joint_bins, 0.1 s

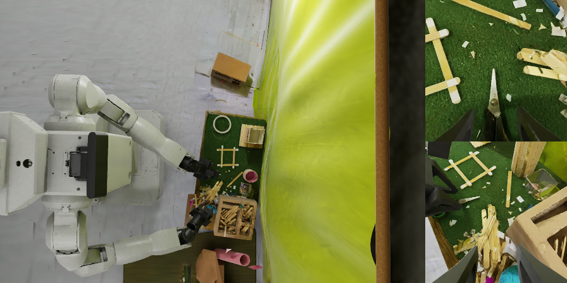R joints 15 -30 11 90 -2 -11 39, 449 -219 123, 48 61 -63, 78 -62 -1, 37. L joints -3 3 -36 -74 15 32 -17, 457 -64 25, 55 -21 -81, -35 -94 0, 43. Torso joints -550. Base. Camera 444 46 1999, 1 2 -100, 100 2 1

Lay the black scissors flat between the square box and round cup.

128 128 128 128 128 128 128 110 128 128 128 129 128 127 128 122 128 128 128 128
